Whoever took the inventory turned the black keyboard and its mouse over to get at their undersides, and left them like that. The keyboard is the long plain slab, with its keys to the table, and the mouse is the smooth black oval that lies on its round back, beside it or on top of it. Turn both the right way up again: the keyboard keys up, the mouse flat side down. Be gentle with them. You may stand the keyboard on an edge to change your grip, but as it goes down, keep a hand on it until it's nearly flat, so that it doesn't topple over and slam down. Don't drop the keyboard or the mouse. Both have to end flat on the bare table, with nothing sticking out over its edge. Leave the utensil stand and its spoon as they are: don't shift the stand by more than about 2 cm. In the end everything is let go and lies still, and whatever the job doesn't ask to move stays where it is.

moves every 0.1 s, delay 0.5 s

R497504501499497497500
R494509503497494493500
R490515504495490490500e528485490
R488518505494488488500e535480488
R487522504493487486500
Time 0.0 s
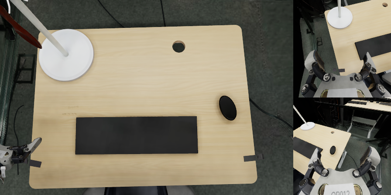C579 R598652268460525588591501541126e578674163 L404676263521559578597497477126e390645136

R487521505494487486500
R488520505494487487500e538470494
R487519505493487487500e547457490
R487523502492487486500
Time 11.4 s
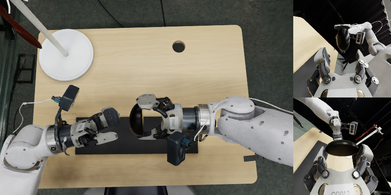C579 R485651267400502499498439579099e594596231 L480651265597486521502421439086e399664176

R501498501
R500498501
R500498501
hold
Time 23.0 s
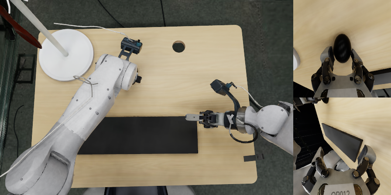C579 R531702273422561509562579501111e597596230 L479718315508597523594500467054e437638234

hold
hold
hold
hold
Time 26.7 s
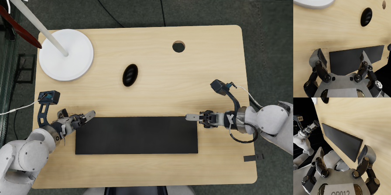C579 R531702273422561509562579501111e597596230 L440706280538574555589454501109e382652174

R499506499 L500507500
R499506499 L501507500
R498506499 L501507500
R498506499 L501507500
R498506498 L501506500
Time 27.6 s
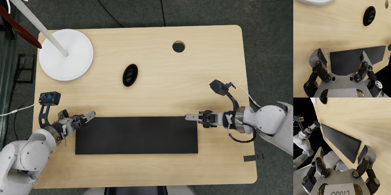C579 R531705274422561510562579501111e595598231 L439710280538574555589454501109e383653174

R500504499 L501503501
R500504499 L501503501
R499504499 L501503501
R500500500 L500500500
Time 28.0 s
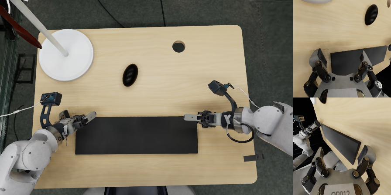C579 R530707273422561510562579501111e594598232 L439712280538574555589454502109e384654174

R500500500 L500500500
hold
hold
hold
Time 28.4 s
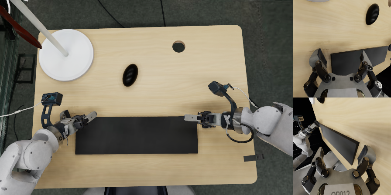C579 R531708273422561510562579501111e593599233 L440712280538574555589454501109e384654174

hold
R500502499
R500503499
R500503499
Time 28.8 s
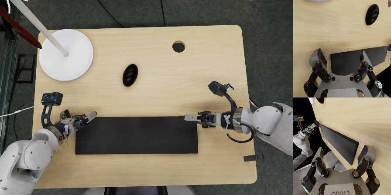C579 R531708274422561510562579501111e593600233 L440712280538574555589454501109e384654174

R500503500
R500504500
R500500500
R500500500500500500500
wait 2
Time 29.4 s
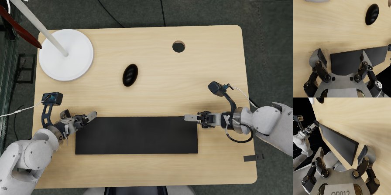C579 R531708274421561510561579501111e593600233 L440712280538574555589454501109e384654174

L500501500
L500502500
L500504500
L500500500
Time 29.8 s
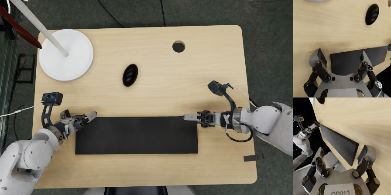C579 R530708274421561510561579502110e593601233 L440712280538574555589454501109e384654174

L500500500
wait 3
R497498498 L505500498
R493495497499500499500 L510499497
R491495497 L512499497
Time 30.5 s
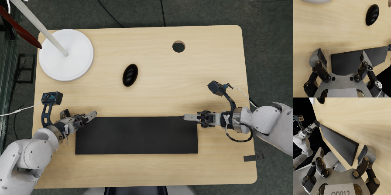C579 R530708274421561510561579502110e593600233 L440712281538574555589454501109e384654175

R491495500 L512499499
R492496501 L509499500
R492495502 L509499500
R492495502 L510499499
R490494502 L512498499
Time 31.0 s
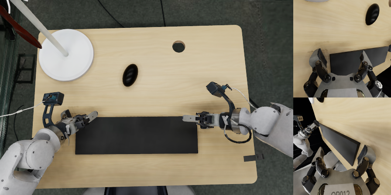C579 R529708273422562509562578501110e593600233 L442713280537575555589454502109e385655175

R490488502e493491503 L512493499
R490483502e494488502 L512488499
R491476505 L512479503501503498500
R490472508500499503500 L511473507501503498500
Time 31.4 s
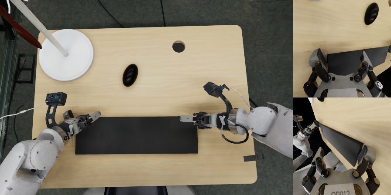C579 R527708273423563509563578500111e592598234 L443713281536575556589455503111e385655175

R490468514500499503500 L511468515502502498500
R490466518501499503500 L510467519502502497500
R490465524502499503500 L510466522502502497500
R489465525502499503500 L509468522
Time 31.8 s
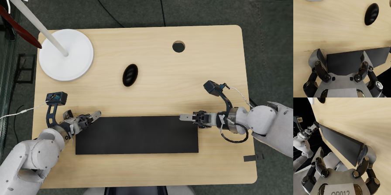C579 R527705274423564510564577500112e591595234 L443711281535576555590456503112e385655177

R489468520507499503500 L509469519506502498500
R490470515512499503500 L510471515510502498500
R491473509514499503500 L511473510514502498500
R492476507515499503500 L511475508516502498500
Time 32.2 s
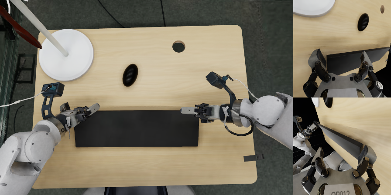C579 R527695280423563509563577498112e591590232 L443700287536576555590456503112e385654182

R492480503516498503500 L511480503516502499500
R492483499516498503500 L510482500516503499500
R492483493516499503500e514495486 L511482494517503498500
R491482488518499503500e518497482 L510481489518502499500e505505470
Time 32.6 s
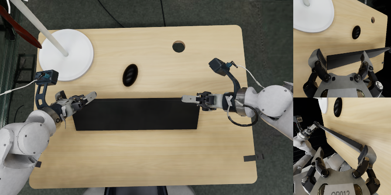C579 R527686287423562517564577509112e592586230 L443689295535568564590456497112e385654184

R491485485518499503500 L510485484518502499500e506504467
R492490484516498503500 L510489484517502498500
R493493486510498503500 L511494486511503498500
R493494488507499503500 L511495488507503498500
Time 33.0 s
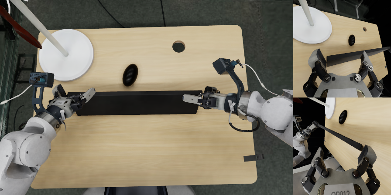C579 R527681288423556531564572528112e595583226 L443683297535551579590459487112e385654177

R492494490507499503500 L510493490507502498500
R492495489505498503500 L510494490507502498500
R492496489504498502500 L511494491506502498500
R493496489504498502500 L511495491505503498500
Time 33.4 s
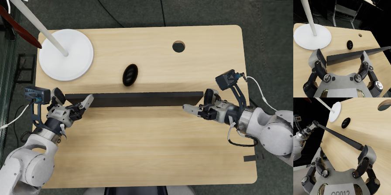C579 R527679284423547542563564543112e601583221 L443679293535533588590464478112e385655167

R493496489505498502500e508507494 L511495491506503498500
R492496490504498502500 L510496491505503499500
R491494493502499503500 L509498493502502499500
R491493496501499503500 L509497496
